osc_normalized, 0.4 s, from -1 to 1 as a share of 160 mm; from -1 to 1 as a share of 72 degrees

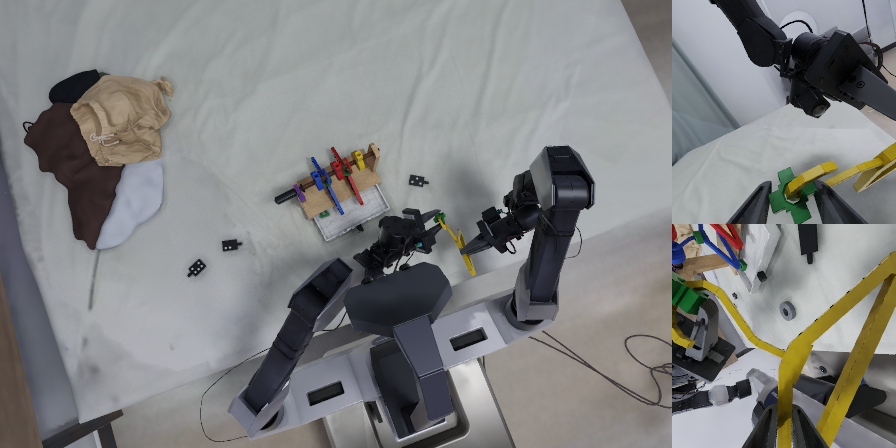R 156 -256 178, -15 88 -45, -47 -46 -75, 9. L 256 -218 191, 21 -91 -34, -89 -3 -46, 30. Camera 173 82 1302, 14 -5 -99, -34 -94 0

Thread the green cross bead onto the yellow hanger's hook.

[0.085, -0.067, -0.175, 0.048, -0.277, 0.138, 1.00, -0.002, -0.001, 0.001, 0.000, 0.000, 0.000, 1.00]
